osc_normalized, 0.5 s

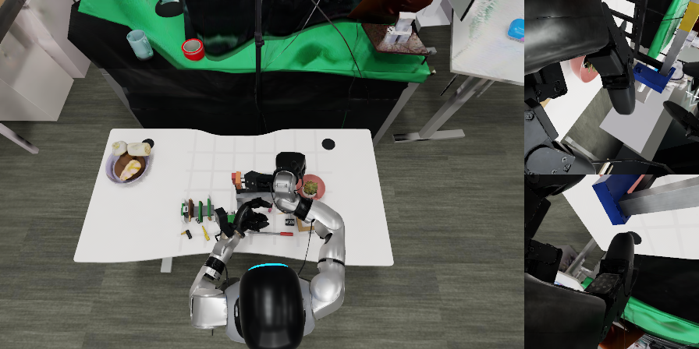R 379 -100 245, 1 -17 -98, 100 -4 1, 54, tips -10 54 129, -3 119 127, -44 50 62. L 265 -20 203, -22 -82 53, -97 25 -1, 48, tips -16 -57 127, -17 -117 126, -52 -47 58. Camera 1 3 1077, 42 -2 -91, -8 -100 -2

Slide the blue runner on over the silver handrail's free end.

[-0.003, 0.003, 0.000, -0.008, 0.004, 0.001, -0.17, 0.000, 0.000, 0.000, 0.000, 0.000, 0.000, 0.000, 0.000, 0.000, 0.000, 0.000, 0.000, 0.000, 0.000, 0.000, -0.06, 0.000, 0.000, 0.000, 0.000, 0.000, 0.000, 0.000, 0.000, 0.000]
